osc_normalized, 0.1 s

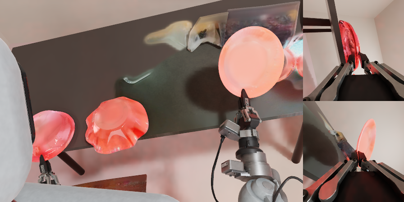R 516 -197 133, 99 8 13, -7 -49 87, 5. L 328 453 29, 84 33 43, -40 -15 90, 12. Camera -6 -190 844, 55 29 -79, 16 -96 -24

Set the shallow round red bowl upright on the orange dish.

[0.000, 0.000, 0.000, -0.068, -0.001, -0.003, 1.00, 0.003, 0.000, 0.059, -0.005, 0.011, 0.007, 1.00]
